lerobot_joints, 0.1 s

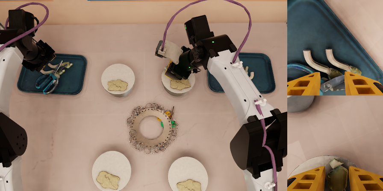R joints 16 143 133 -58 -23 -48, 528 -89 80, 21 47 -85, 93 -38 2, 25. L joints 4 147 141 -65 -3 -41, 569 350 68, 32 7 -94, 69 -71 18, 25. Camera 149 -6 773, 37 1 -93, 0 -100 -1
{"right_j1.pos": 16.0, "right_j2.pos": 143.4, "right_j3.pos": 133.3, "right_j4.pos": -58.2, "right_j5.pos": -23.5, "right_j6.pos": -48.0, "right_grip.pos": 27, "left_j1.pos": 3.7, "left_j2.pos": 146.9, "left_j3.pos": 140.8, "left_j4.pos": -64.5, "left_j5.pos": -2.9, "left_j6.pos": -41.4, "left_grip.pos": 26}

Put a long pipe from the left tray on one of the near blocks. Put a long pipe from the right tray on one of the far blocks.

{"right_j1.pos": 16.7, "right_j2.pos": 141.9, "right_j3.pos": 131.4, "right_j4.pos": -55.3, "right_j5.pos": -22.4, "right_j6.pos": -46.5, "right_grip.pos": 9, "left_j1.pos": 4.3, "left_j2.pos": 152.5, "left_j3.pos": 142.4, "left_j4.pos": -61.5, "left_j5.pos": -1.9, "left_j6.pos": -40.2, "left_grip.pos": 25}
